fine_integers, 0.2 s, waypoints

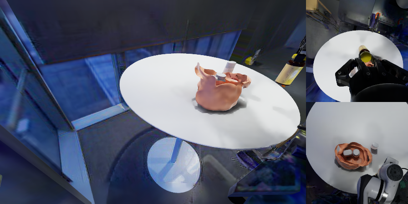R 373 -169 206, -5 3 -100, -25 97 4, 40. Camera 293 508 342, 64 -44 -63, -54 -84 3
37312,-16929,20627,3958,-30652,-594,4027

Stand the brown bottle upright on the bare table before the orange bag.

36523,-17223,14317,5286,-30947,16,26
